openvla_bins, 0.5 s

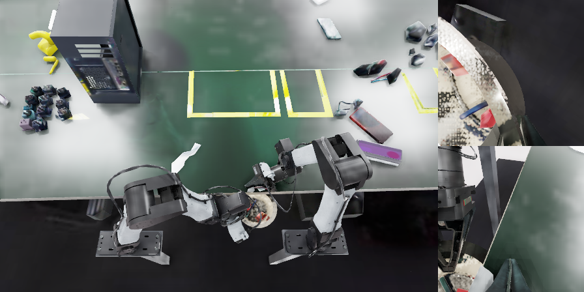R 109 144 973, -89 40 21, -29 -86 43, 0. L 84 252 991, 49 26 83, -80 52 31, 13. Camera 939, 1 -46 -89

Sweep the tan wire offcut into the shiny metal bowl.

132 122 92 128 130 128 33 128 129 128 128 128 129 0
